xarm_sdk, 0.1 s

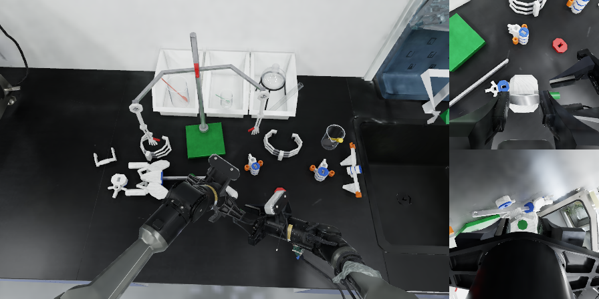R 383 -56 80, 36 85 -39, -74 51 43, 34. L 420 -3 123, 37 -31 -87, -59 -81 3, 35. Camera 170 -13 839, 47 2 -88, 4 -100 0
right.set_servo_cartesian([383.5, -55.8, 80.2, 131.8, 54.4, -167.2])
right.set_gripper_position(295)
left.set_servo_cartesian([420.2, -2.5, 122.8, 177.8, -28.9, -35.2])
left.set_gripper_position(306)

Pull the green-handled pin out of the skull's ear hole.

right.set_servo_cartesian([388.1, -50.6, 79.2, 131.6, 54.6, -168.2])
right.set_gripper_position(290)
left.set_gripper_position(0)
